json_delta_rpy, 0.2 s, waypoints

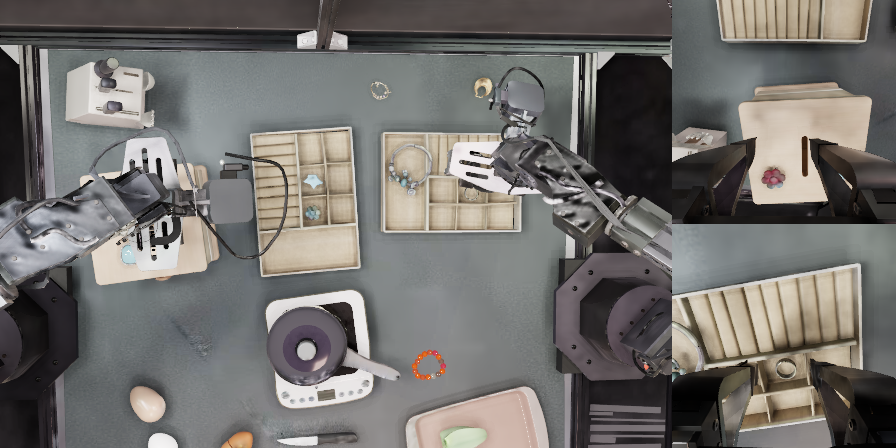R 218 -240 49, -3 -3 -100, -17 -98 3, 41. L 190 198 156, -1 -1 -100, -100 -7 1, 46. Camera 211 39 868, -7 -7 -99, -1 -100 7

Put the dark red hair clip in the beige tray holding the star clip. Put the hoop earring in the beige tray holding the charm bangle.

{"right": {"position": {"x": 36.6, "y": -1.0, "z": 7.0}, "rotation": {"roll": 0.3, "pitch": -0.7, "yaw": -13.9}}, "left": {"position": {"x": 9.0, "y": 62.0, "z": 8.9}, "rotation": {"roll": 1.0, "pitch": -0.2, "yaw": 0.3}}}
